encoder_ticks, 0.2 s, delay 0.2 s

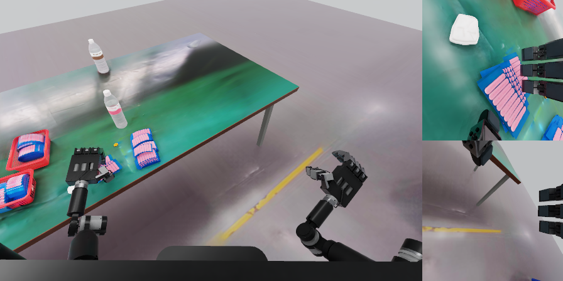R joints 105 -70 -124 -34 95 -91 -14, 528 -469 83, 62 21 -76, -21 97 10, 114, tips -112 -41 144, -161 -174 131, -137 -196 130, -110 -215 123. L joints -79 -97 -146 74 -142 -43 -18, 537 497 28, 7 11 -99, 64 76 13, 75, tips -112 56 137, -131 140 138, -105 159 137, -80 178 129. Torso joints 23. Base. Camera 42 0 823, 66 0 -75, 1 -100 0
3240,1254,636,1660,3125,1009,1893,114,-112,-41,144,-161,-174,131,-137,-196,130,-110,-215,123,1151,942,389,2891,434,1556,1842,75,-112,56,137,-131,140,138,-105,159,137,-80,178,129,23,0,0,2048

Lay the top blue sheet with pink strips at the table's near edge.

3240,1254,636,1660,3125,1009,1893,114,-112,-40,144,-161,-173,131,-137,-196,130,-109,-214,123,1144,950,386,2865,423,1546,1852,74,-112,56,137,-131,140,138,-106,160,138,-81,178,129,23,0,0,2048
